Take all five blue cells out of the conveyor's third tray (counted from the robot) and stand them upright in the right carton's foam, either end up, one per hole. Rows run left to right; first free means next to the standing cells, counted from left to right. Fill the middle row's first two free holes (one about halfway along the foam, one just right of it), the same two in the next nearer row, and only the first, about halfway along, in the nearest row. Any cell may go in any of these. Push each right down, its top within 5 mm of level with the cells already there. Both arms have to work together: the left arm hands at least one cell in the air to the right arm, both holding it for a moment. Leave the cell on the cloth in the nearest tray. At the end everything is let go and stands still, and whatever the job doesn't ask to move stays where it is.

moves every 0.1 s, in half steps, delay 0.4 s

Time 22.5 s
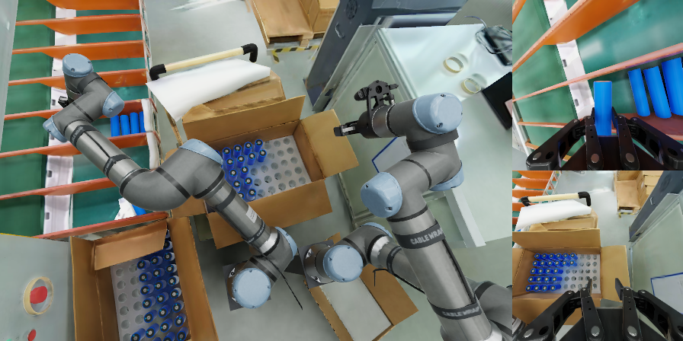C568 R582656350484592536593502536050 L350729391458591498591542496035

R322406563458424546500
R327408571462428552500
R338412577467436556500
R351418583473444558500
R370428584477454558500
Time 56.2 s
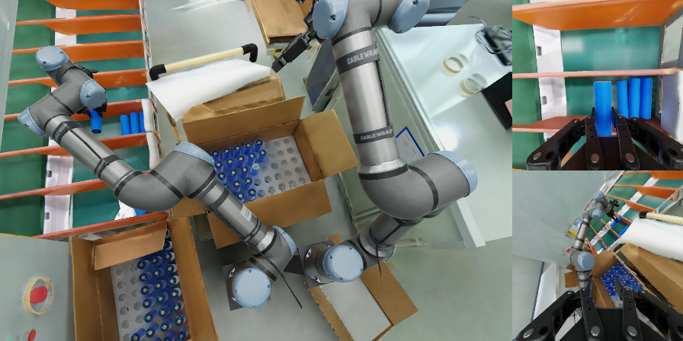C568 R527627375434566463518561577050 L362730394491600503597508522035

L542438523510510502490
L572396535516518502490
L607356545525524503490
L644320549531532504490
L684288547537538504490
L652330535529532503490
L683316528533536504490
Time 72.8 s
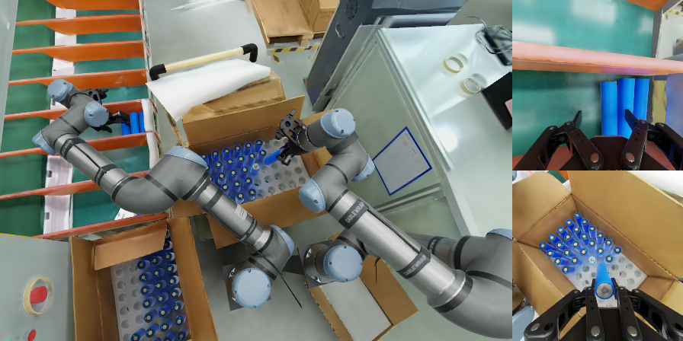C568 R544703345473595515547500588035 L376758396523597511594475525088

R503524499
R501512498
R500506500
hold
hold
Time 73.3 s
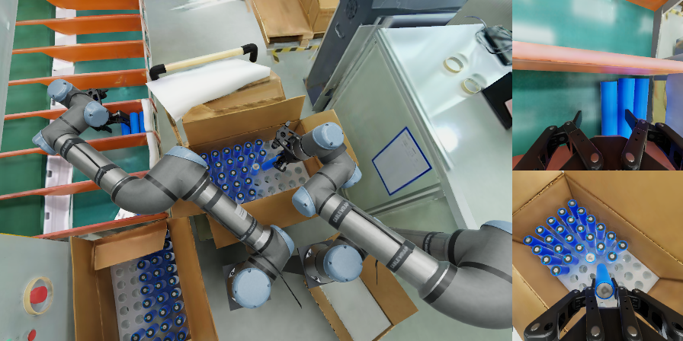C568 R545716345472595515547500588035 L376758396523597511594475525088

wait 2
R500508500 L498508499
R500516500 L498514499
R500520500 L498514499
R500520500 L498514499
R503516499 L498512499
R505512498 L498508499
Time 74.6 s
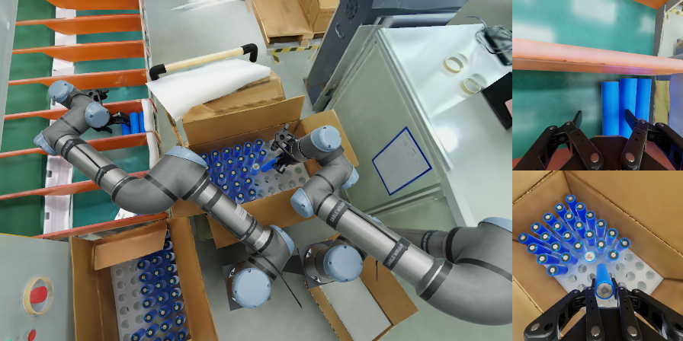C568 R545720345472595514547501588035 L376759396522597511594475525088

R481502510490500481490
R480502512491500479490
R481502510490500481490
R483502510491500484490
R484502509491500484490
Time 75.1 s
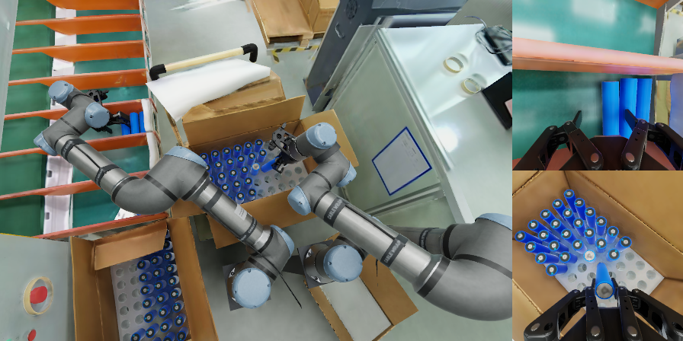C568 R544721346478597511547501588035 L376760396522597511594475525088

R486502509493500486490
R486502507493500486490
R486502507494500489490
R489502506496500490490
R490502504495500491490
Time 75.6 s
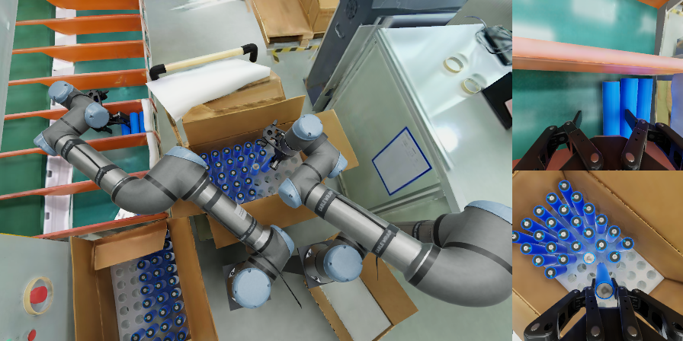C568 R541721347487599506547501588035 L375760396523597511594475525088

R491502505497500492490
R492504503497500492490
R494504504498500495490
R494504504498500495490
R494504504
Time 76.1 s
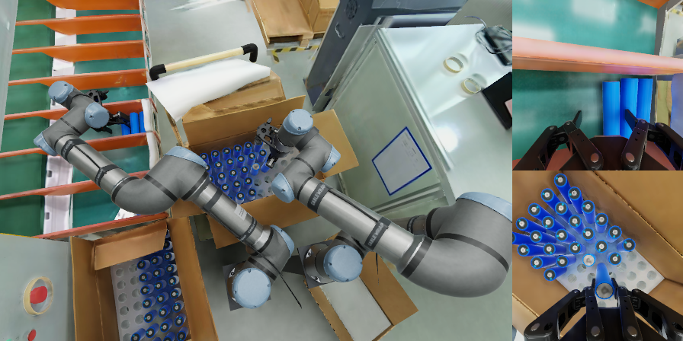C568 R540722348492600503547501588035 L375760396523597511594475525088

R494504504498500495490
R494504504498500495490
R494504504498500495490
R494504504498500495490
R494504504498500495490
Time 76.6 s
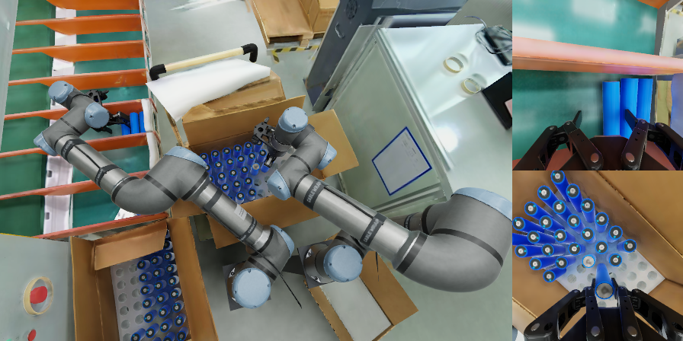C568 R539723348495600502547501588035 L375760396523597511594475525088

R494504504498500495490
R495502502
R495502502
hold
hold
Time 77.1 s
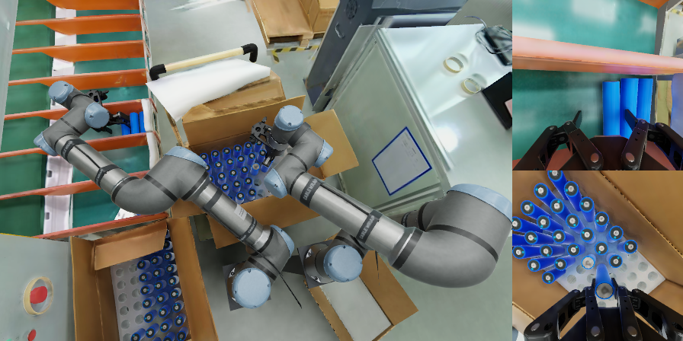C568 R538724349498600500547501588035 L375760396523597511593475525088

hold
hold
hold
hold
hold
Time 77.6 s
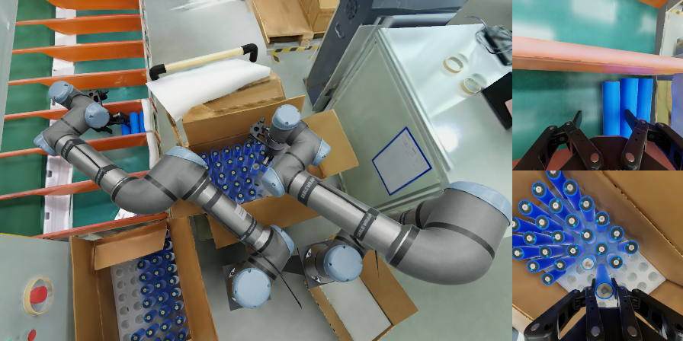C568 R537724349499600500547501588035 L375760396523597511594475525088

R499528502
R499582502
R500610500
R503600497
R503572497
R503544497
R503524497
R503512497
R503508497
R503506497
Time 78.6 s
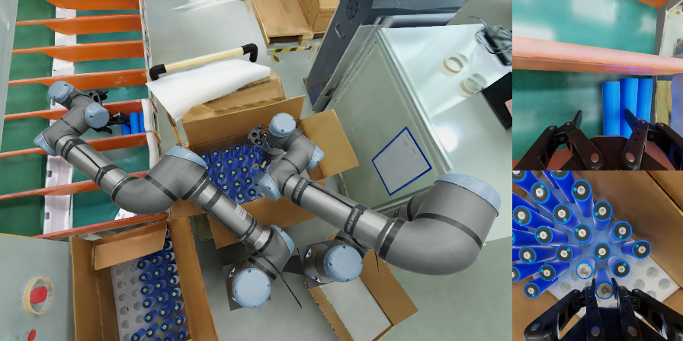C568 R537736350499600500547500588035 L375760396523597511594475525088

R503504497
R503504497
R501504496
R503504497
R501504496
R501504496
R503504497
R503504497
R503504497
R503504497
R503502497499500497515
R503502497499500497515
R503490497499500497515
R501476498498500499515
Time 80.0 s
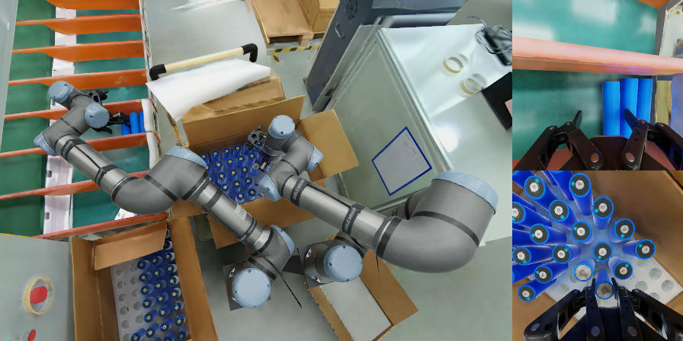C568 R537737350499600500547500588035 L375760396523597511594475525088

R498464499500500500513
R497454501
R498450499
R498448499
R500446500
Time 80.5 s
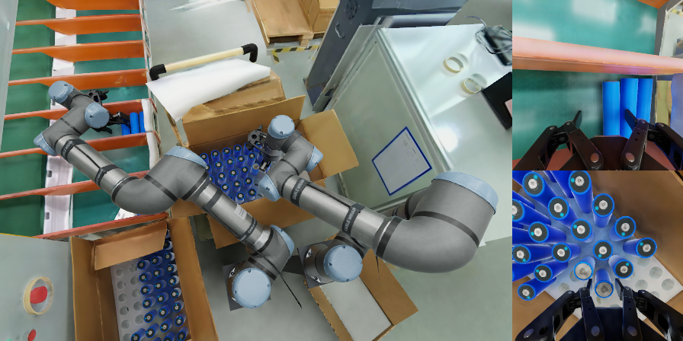C568 R538737349500600499547500588050 L375760396523597511594475525088

R500446500
R500458500
R499470502
R499482502
R499490502
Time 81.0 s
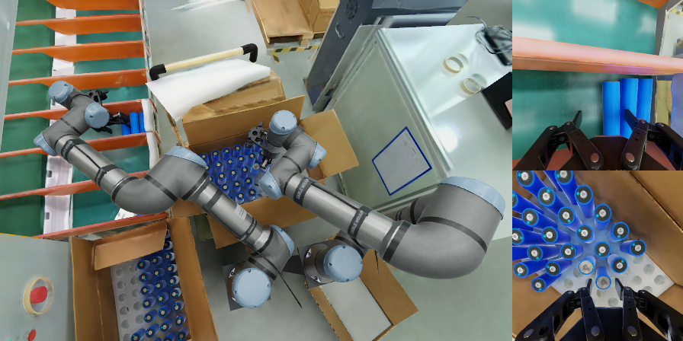C568 R538729349500600500547500588051 L375760396523597511594475525088

R500494500
R500496500
R500496500
hold
hold
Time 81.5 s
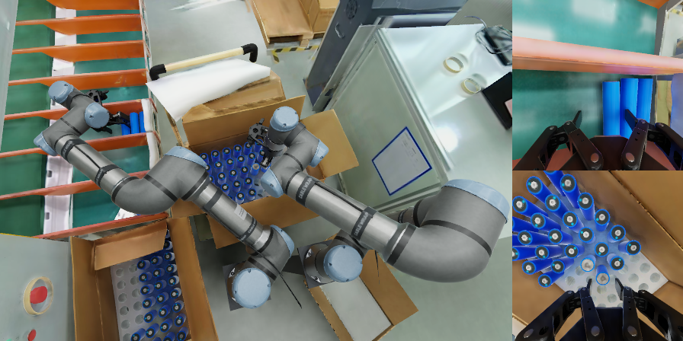C568 R537726349500600500547500588051 L375760396523597511594475525088

L500500500500500500460
L500500500500500500460
L500500500500500500460
hold
L500500500500500500460
L500500500500500500460
L500500500500500500460
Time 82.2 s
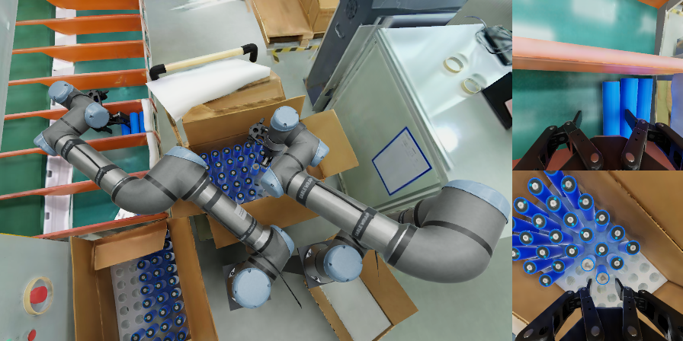C568 R537726349500600500547500588051 L375760396523597511594475525073

L500500500500500500460
L500500500500500500465
L500500500500500500465
L500500500500500500465
hold
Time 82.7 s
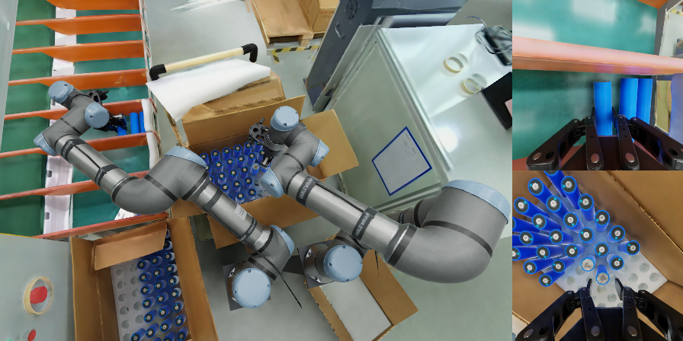C568 R537726349500600500547500588051 L375760396523597511594475525035

L499442504496502516490
L494328509490506541490
L496268511487506555490
L498292510490506548490
L500348506493504534490
L501412503496502520490
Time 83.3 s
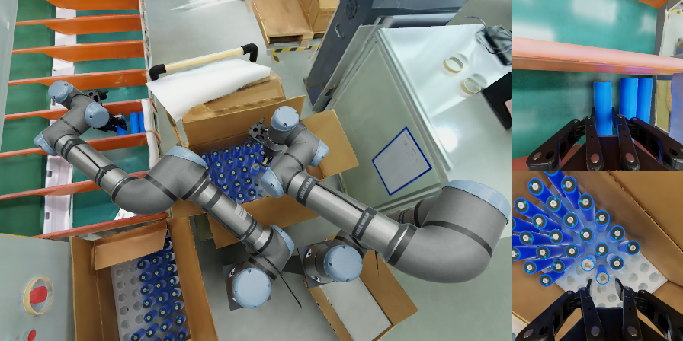C568 R538726349500600500547500588051 L375756396520598510594478525035

L502456501498500510490
L502480501
L502490501
L502496501
hold
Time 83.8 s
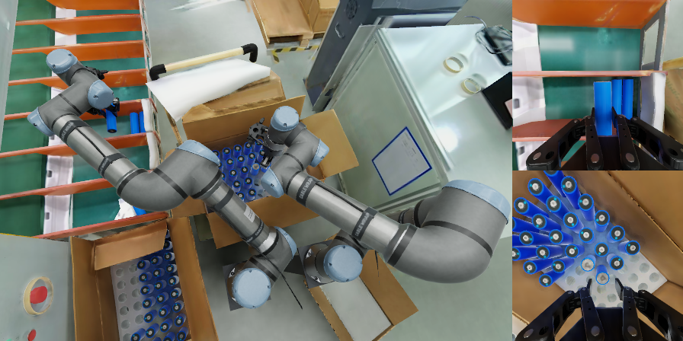C568 R537726349500600500547500588051 L375731397500600506597499523035

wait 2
R497496501497500501500
R489482506494498504500
R477458515489498506500
R464428526482496512500
R453396537476496518500
R445364547469494524500
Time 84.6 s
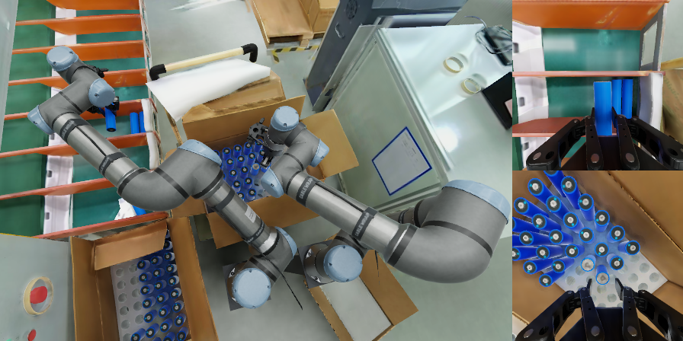C568 R537726349499600499547501588051 L375730397499600505597500524035

R442334554464494531500
R441306562461494538500
R447280567461496545500
R455260570463498550500
R467246573465498555500
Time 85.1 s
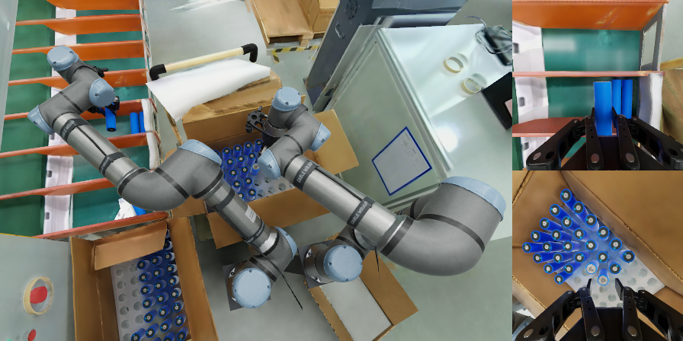C568 R531712354491599487545515588051 L375730397499600505597500523035

R478302556474500543500
R489298554478502545500
R497296551481504546500
R505282552482504551500
R512278550486506552500
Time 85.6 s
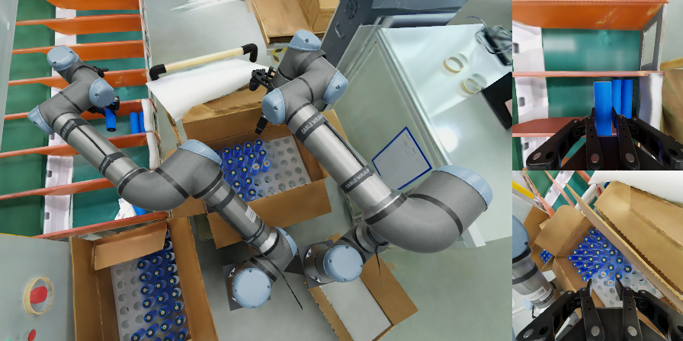C568 R524678364469589468536542583051 L375730397499600505597500523035

R518290546488508551500
R523314539490508546500
R522346530493508538500
R518388520495506528500
R512428513497504518500
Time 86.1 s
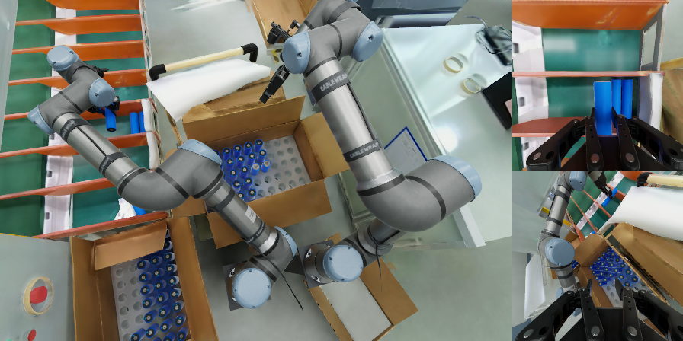C568 R524647372447575461525558578051 L375730397499600505597500523035

R508458507498502510500
R505478504
R502488501
R502494501
hold
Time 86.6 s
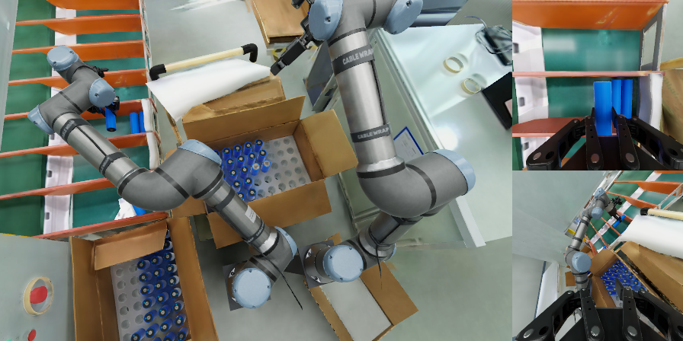C568 R526629376434565461518563575051 L375730397499600505597500523035

hold
hold
L506492502502502501490
L520470510506506500490
L542434519512512503490
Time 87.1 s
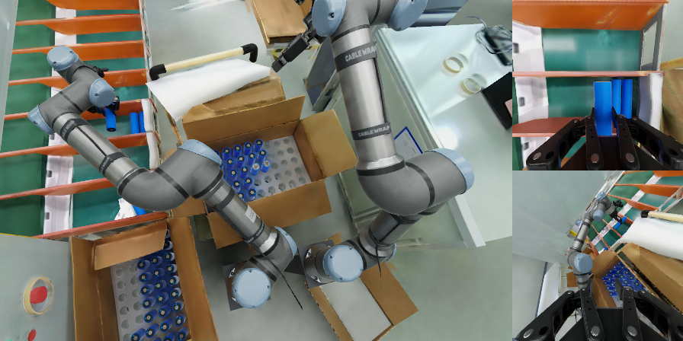C568 R527627376434564461517564575051 L375730397499600505597500523035

L575390528518518503490
L611348536526526504490
L649310536535534505490
L626344529528528505490
L656324524534534507490
L689306513538540509490
L657344507531532508490
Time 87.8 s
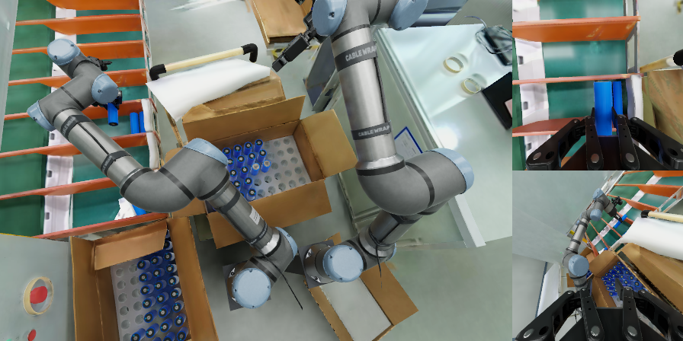C568 R527627376434564461517564575051 L384716401498599514599499515035

L695322496537540510490
L729310482540546512490
L691348481535538510490
L728338464540544512490
L670384469529532509490
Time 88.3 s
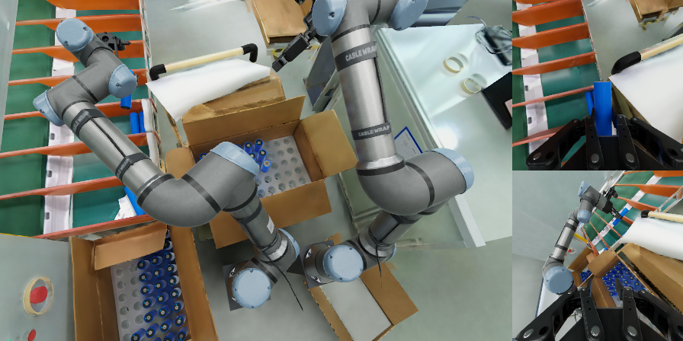C568 R527627376434564461517564575051 L408689403499595532600502497035

L709374450536540512490
L743368431542546514490
L703396439534538511490
L729394421539544516490
L744404406541546516490
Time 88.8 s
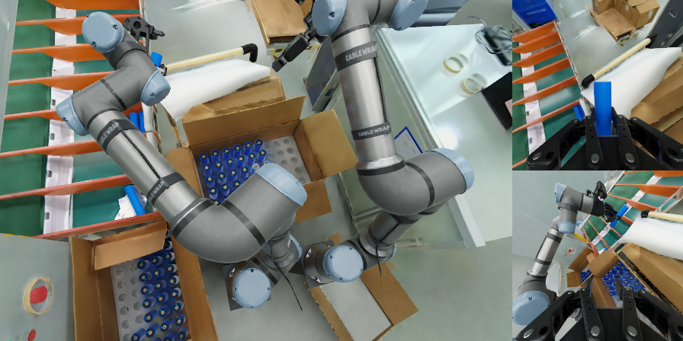C568 R527627376434564461517564575051 L439666400502587549597510478035

L695428423533536513490
L709436409535538516490
L707448402535538516490
L708458395536540517490
L696468397535538516490
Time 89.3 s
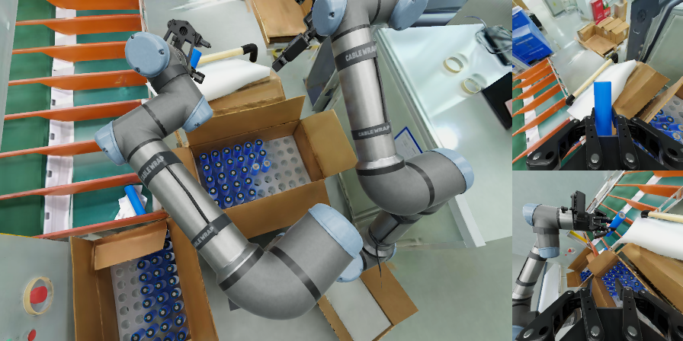C568 R527627376434564461517564575051 L473649388509576564589523460035

L666478409529532514490
L624488431522524511490
L581494455515516506490
L547498474509510504490
L525500486504506501490
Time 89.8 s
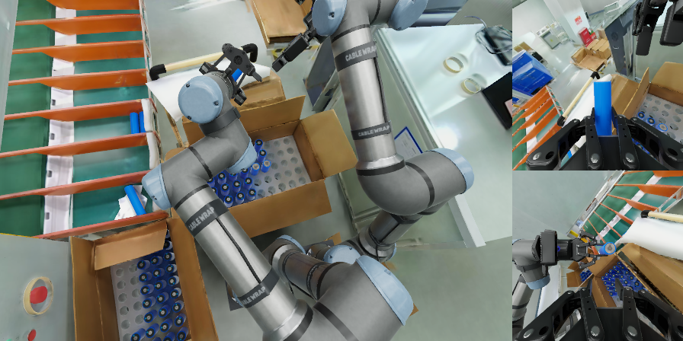C568 R527627376434564461517564575051 L502642374516565574577538450035

L514502493
L508502497
L505502498
L503502499
hold
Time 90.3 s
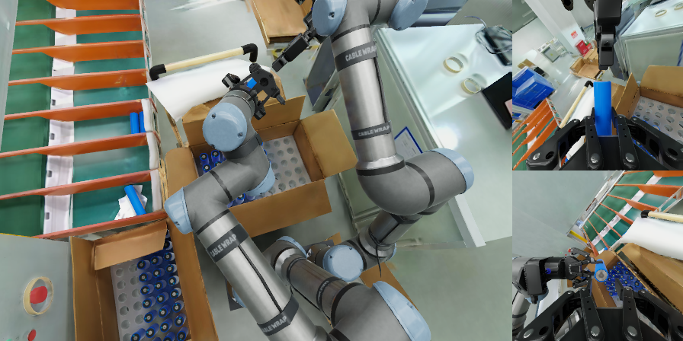C568 R527627376434564461517564575051 L512641369520561577573544447035

hold
R487508495
R464526481
R441544466
R436548460501500503500
R449538465
R467524476
R483512484
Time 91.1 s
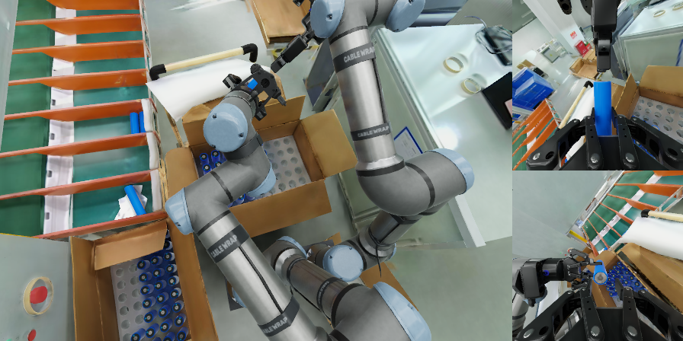C568 R524629375434564461517564575051 L512641368520561577572544447035

R490504492
R495500496
R497498497
hold
hold
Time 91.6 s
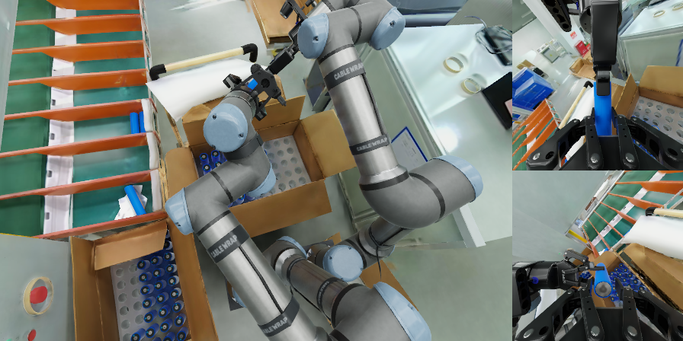C568 R518634371433564461517564575051 L512641368520561577572543447035

R499498497500500500460
R501498498500500500460
R501498498500500500460
hold
R500498500500500500463
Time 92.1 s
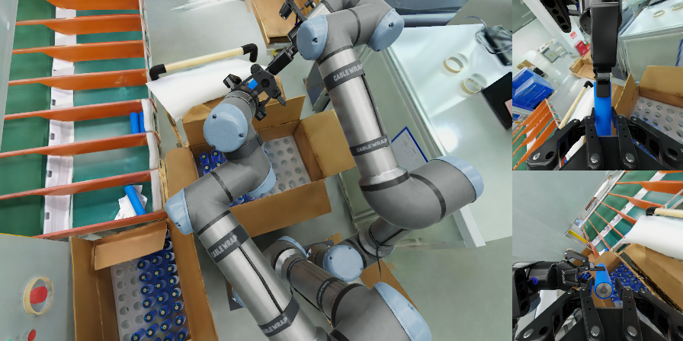C568 R518634371433563461517564575051 L512641368520561577572543446035

R500498500500500500465
R500498500500500500465
R500498500500500500465
hold
hold
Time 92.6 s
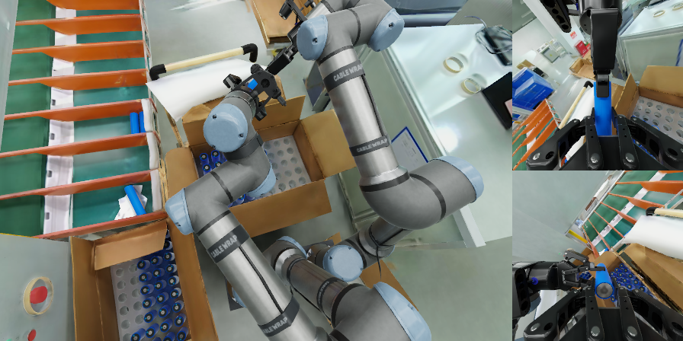C568 R518634371433563461517564575036 L512641368520561577572543447035

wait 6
L500502500500500500540
L500502500500500500540
L497494490500500500540
L495486481500500500540
L492480471500500500540
L492474467500500500528
L491470464500500500513
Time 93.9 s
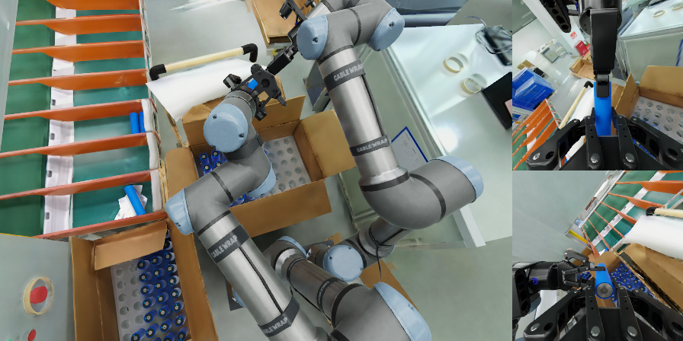C568 R518634371433563461517564575036 L512641368520561577572544447043

L491468462500500500513
L490468461500500500506
L492472467
L494480476
L497486486
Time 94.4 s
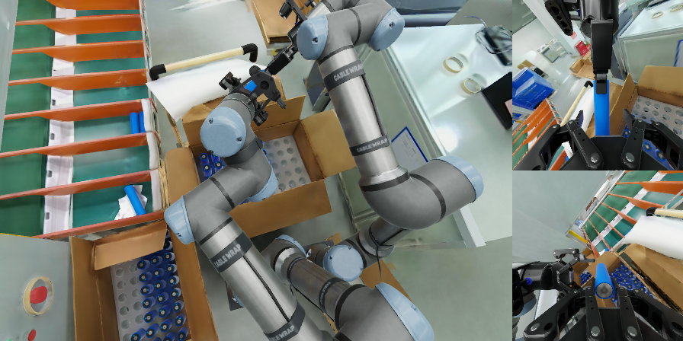C568 R518634371433563461517564575036 L511638364520561577572543446087

L499492493
L500494496
L499496497
hold
L495498502
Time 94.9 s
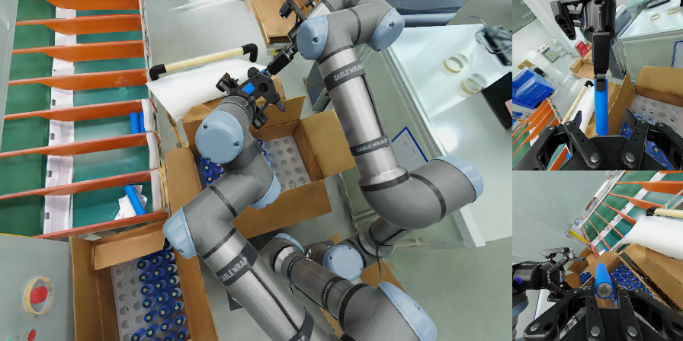C568 R518634371433563461517564575036 L510635360520561577572543446088

L478500513497496497500
L453504526491492494500
L419510545483486489500
L384518564476478484500
L351528583470472479500
L318544595464468477500
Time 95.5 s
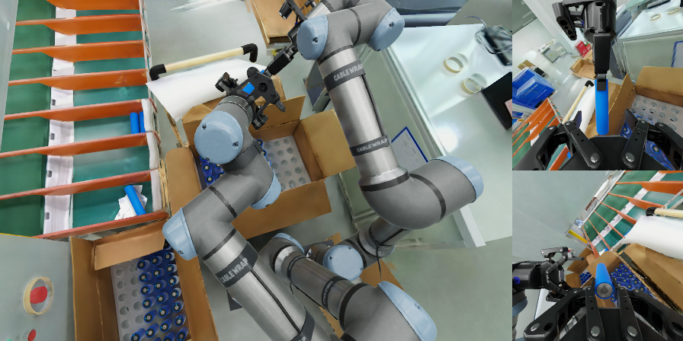C568 R518634371433563461517564575036 L509635360520561577573543447088

L289564607459464473500
L265588613454460471500
L312576589464468477500
L299598588460466476500
L285624586456462476500
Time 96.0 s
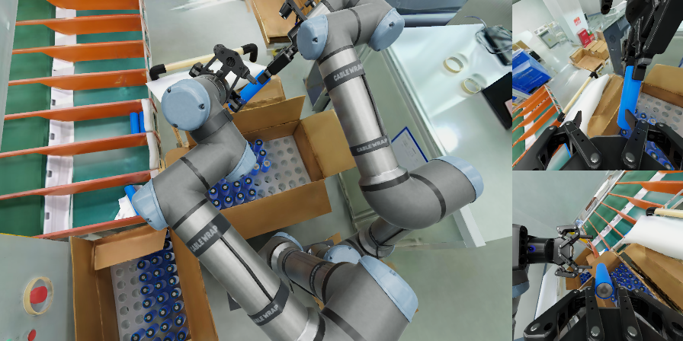C568 R518634371433563461517564575036 L489638372517570569583528452088

L329604567465470480500
L307632569459466479500
L293662566455464478500
L333636552464470481500
L315666547461466480500
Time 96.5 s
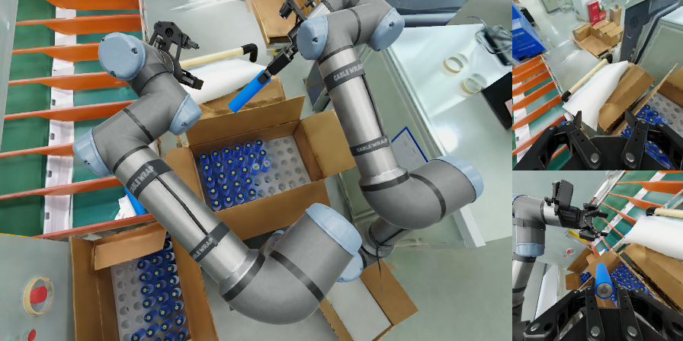C568 R518634371433563461517564575036 L457653386515582556593507464088

L308694540456464480500
L346660529465472484500
L338688524462470483500
L339708515459468484500
L374668508467474487500
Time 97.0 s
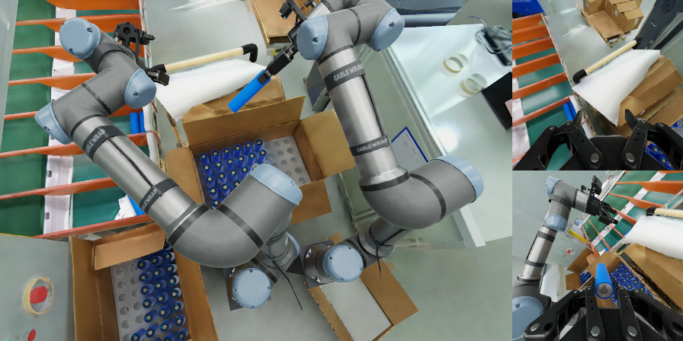C568 R518634371433563461517564575036 L430674395516590541598491481088

L373688501465472486500
L378696492463472485500
L379708484462472487500
L388708479462474487500
L405692475466478489500
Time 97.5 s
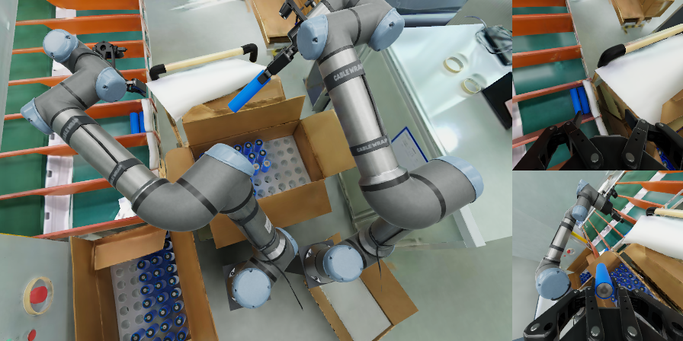C568 R518634371433563461517564575036 L407702398518595525598481499088

L426662475471482491500
L448620479479486494500
L467580485486490497500
L482546491493494497500
L490526494
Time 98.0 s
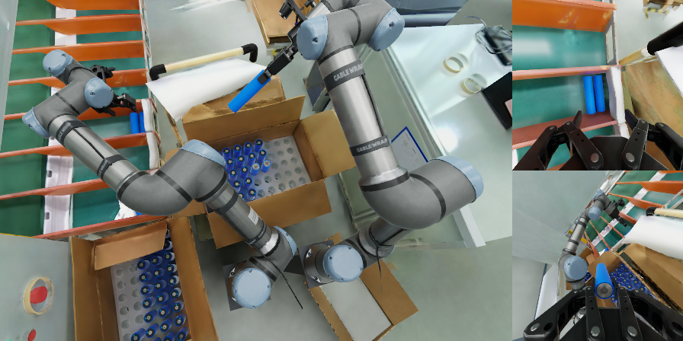C568 R518634371433563461517564575036 L390731395522597510596476516088

L495514496
L497508497
L499504497
hold
R500504496
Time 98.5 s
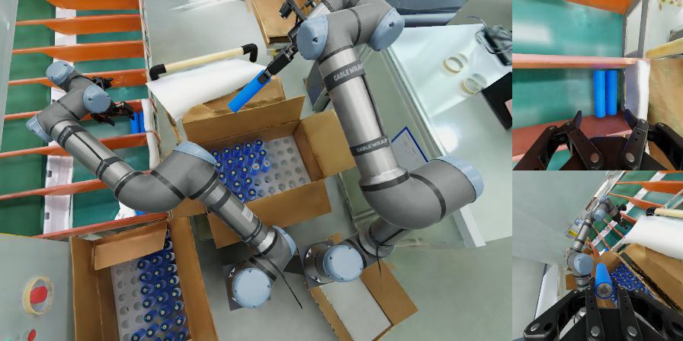C568 R518634371433563461517564575036 L387740394524597505595476521088

R499516482502498494490
R496532462504498489490
R496552440508496480490
R498574418514496471490
R503596400519494464490
R511616386524496460490
R520634379530498458490
